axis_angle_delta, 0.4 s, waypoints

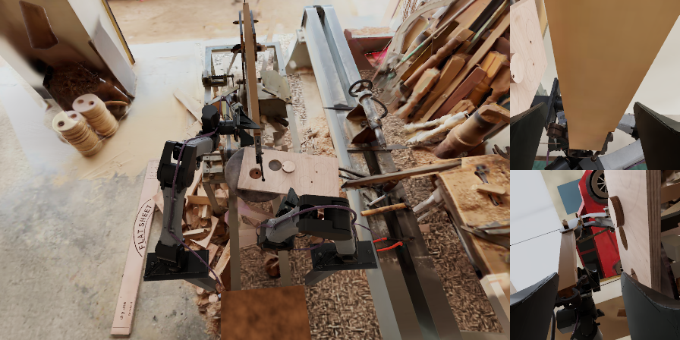R 200 -117 159, 89 -39 -22, -10 29 -95, 61. L 437 -9 231, -2 -100 -1, 4 -1 100, 86. Camera -182 10 1052, 49 -1 -87, -5 -100 -2

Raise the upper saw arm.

right position: 0.0 0.4 0.2; rotation: -0.62 -0.29 0.73 2.3; gripper: 6.0
left position: 0.5 -0.2 0.3; rotation: -0.31 -0.86 0.40 1.0; gripper: 8.7
